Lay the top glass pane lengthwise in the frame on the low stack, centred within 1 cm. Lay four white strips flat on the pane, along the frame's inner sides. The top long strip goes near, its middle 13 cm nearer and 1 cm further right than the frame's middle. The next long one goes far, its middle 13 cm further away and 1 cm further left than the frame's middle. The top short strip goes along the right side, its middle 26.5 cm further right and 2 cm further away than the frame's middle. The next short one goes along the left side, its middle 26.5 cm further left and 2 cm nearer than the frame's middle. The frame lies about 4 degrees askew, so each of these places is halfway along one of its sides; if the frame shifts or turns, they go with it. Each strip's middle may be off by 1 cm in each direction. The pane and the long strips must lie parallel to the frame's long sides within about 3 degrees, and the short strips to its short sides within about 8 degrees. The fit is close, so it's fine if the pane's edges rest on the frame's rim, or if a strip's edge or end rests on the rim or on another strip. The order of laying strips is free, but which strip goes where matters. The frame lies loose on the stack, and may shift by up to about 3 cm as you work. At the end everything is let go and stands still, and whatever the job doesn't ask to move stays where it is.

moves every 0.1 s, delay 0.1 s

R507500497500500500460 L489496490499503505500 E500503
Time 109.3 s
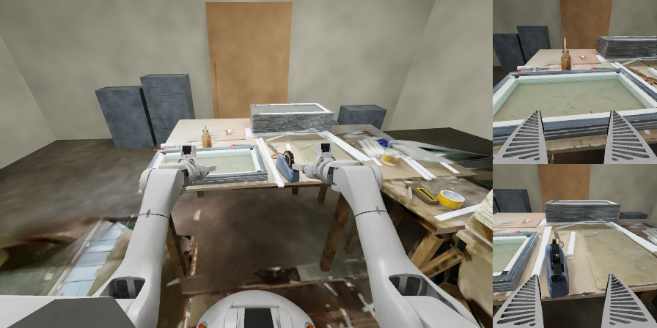C531 R570613441501543590600499500119e559591284 L452615440501545589600498499119e441591282 E500530

R515501494500500500460 L478492481498506510500
R518503492500500500460 L473493479497506511500
R518505492499500500460 L472494479497506511500
R519505492499500500460 L471492477497507512500
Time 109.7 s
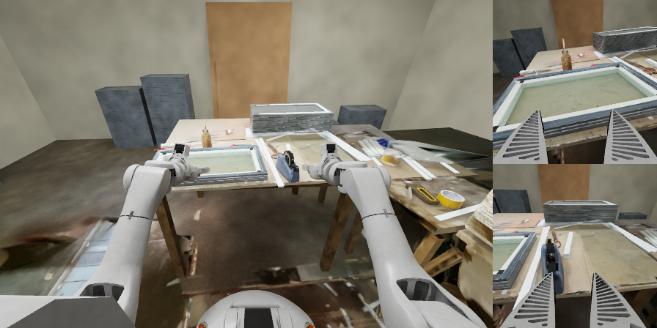C531 R574613440500543590600499500055e561591283 L445612434503548588599509492119e432589279 E500530

R517504492500500500483 L472493479497506512500
R517505492 L472493479497506512500
R518504494 L472493477497507512500
R518503495500501500500 L472493479497507512500
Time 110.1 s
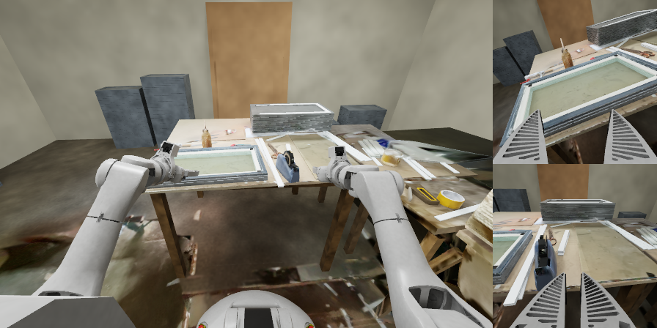C531 R581615437500543590600499500026e565593281 L436609426504551586596523482119e418585275 E500530

R517503495 L471493478497507512500
R517503495 L471492477497507512500
R517503495 L474493479498506511500
R517504495500502500500 L475493479498507511500
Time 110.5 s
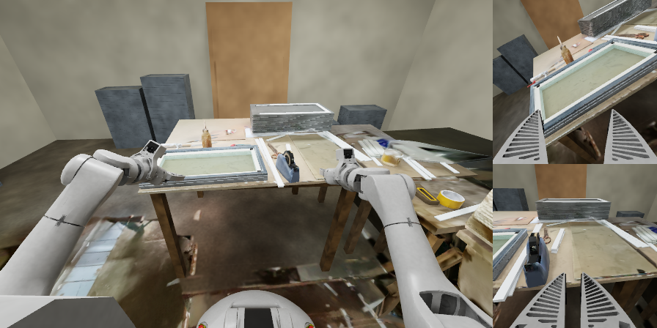C531 R588616435501543590600499499026e568593280 L424606417503555583589537472119e404576269 E500530

R518506496 L475493477497508512500
R517505497 L476493479497507511500
R517506496 L476493478497507511500
R518506496500501500500 L475493476497507512500
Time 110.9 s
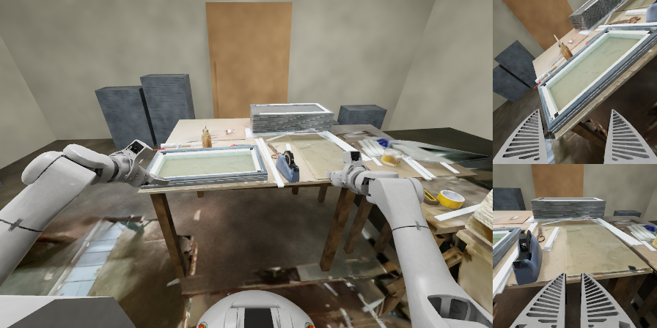C531 R594618434503544590600499498026e570594279 L414603409503558581579548463119e394567261 E500530

R517506496 L478496478497507511500
R516506497500502501500 L478496478496507511500
R518507498 L475495477496508512500
R516507498500502500500 L477496479497507512500
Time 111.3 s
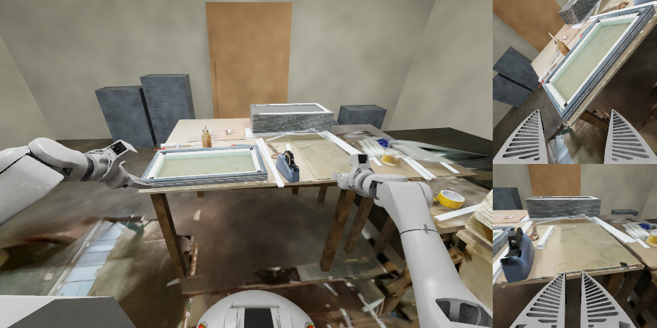C531 R601620433504544590600499496026e572594278 L404599401501561579567558454119e388557252 E500530

R517507498 L477500477496507512500
R519507498500502500500 L476498475496508512500
R518507498 L478499477496507511500
R516507499500502501500 L478502477496507510500
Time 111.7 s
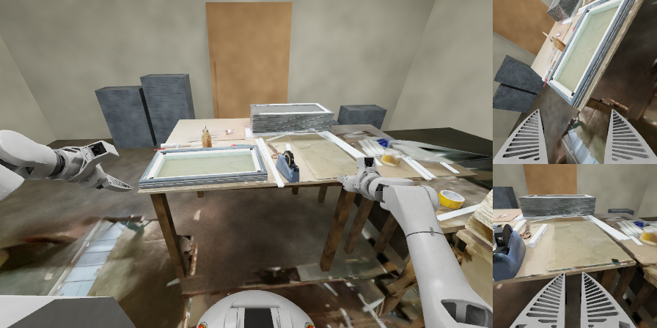C531 R607623432506544590600499493026e574594278 L394595393499564577552566446119e385548243 E500530

R517508499 L477499477496507511500
R515507500500502500500 L479501478496507510500
R510502501 L489504486497504505500
R509501501500502500500 L490503488498503504500
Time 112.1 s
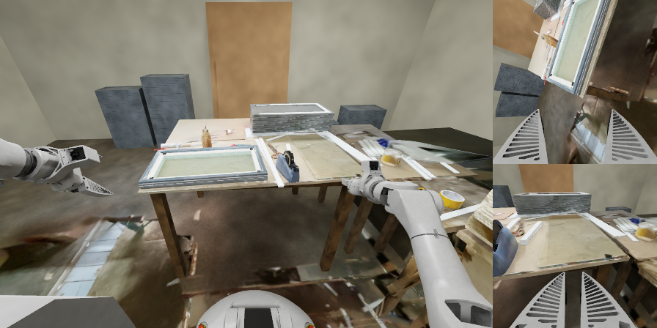C531 R612626432508545589600500491026e575594278 L385593385496566575538570440119e384544236 E500530

R511501501 L488498489498503505500
R510502501 L488500489498503505500
R508501501 L491500491498503504500
R506500501 L493501492499502503500
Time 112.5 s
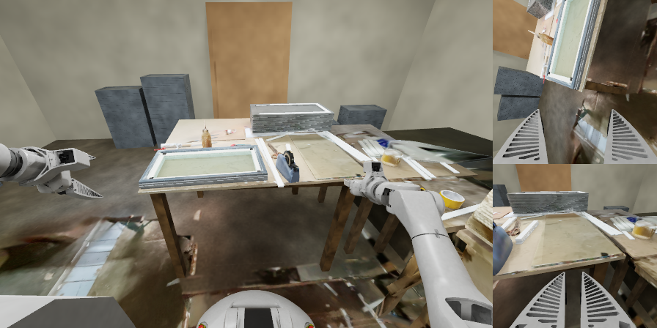C531 R615628432509545589599500490026e576593279 L381592381495568574531571437119e384543233 E500530

R506499501500501500500 L493500494499501503500
R505499501 L495501494499501502500
R505500500 L495500495499502502500
R506501499 L494500495499502502500
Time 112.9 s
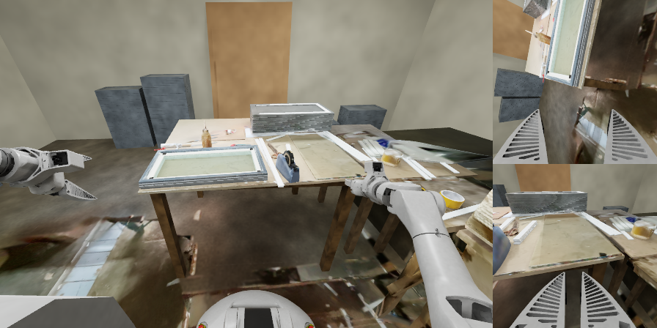C531 R617628432509545589599500489026e576593279 L378591379495568573527571435119e384543231 E500530

R506501500 L494500495499501503500
R504500500 L496500496
R502498501 L500501498
R502497501
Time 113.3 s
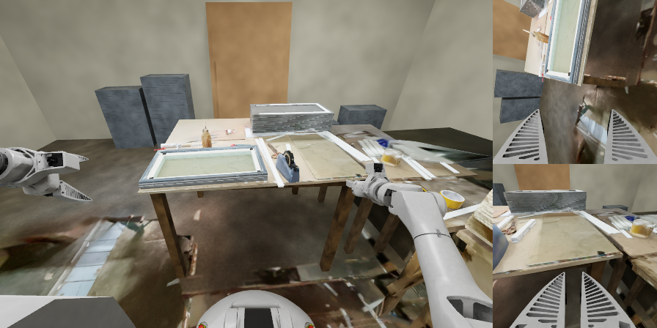C531 R618629432510545589599500489026e577593279 L376591378493569572524571434119e384542230 E500530

R502498501
R501498500
hold
hold
B505500500
